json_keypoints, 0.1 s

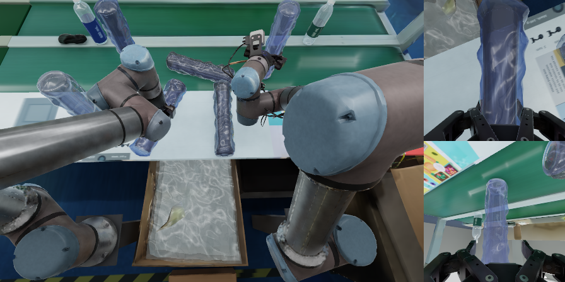R 660 -267 210, 81 -47 -34, 50 87 -1, 88. L 458 169 65, 0 0 -100, 39 92 0, 63. Camera 76 -8 743, 36 -4 -93, -3 -100 3
{"right": {"points": [562.4, -209.8, 250.6, 633.1, -313.1, 210.1, 686.9, -220.0, 209.4]}, "left": {"points": [457.5, 168.5, 185.2, 474.1, 207.1, 65.4, 441.5, 130.8, 65.0]}}

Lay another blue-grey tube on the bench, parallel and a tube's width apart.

{"right": {"points": [562.5, -209.8, 250.5, 633.1, -313.1, 210.0, 686.9, -220.0, 209.2]}, "left": {"points": [461.6, 124.0, 183.9, 466.9, 145.0, 64.0, 456.6, 104.1, 63.8]}}
